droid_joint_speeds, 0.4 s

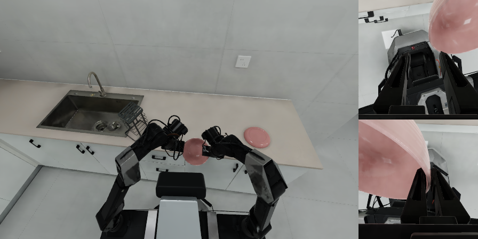R joints 38 107 -85 48 -5 39, 302 -138 145, 33 14 -93, -5 -98 -17, 5. L joints -52 127 -143 81 8 -35, 297 29 213, 34 -23 -91, -23 -96 16, 33. Camera -97 -12 903, 64 4 -76, 4 -100 -2

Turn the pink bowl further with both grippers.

[0.12, 0.04, -0.19, 0.14, -0.05, -0.03, 1.00, 0.00, 0.00, 0.00, 0.00, 0.00, 0.00, 0.63]
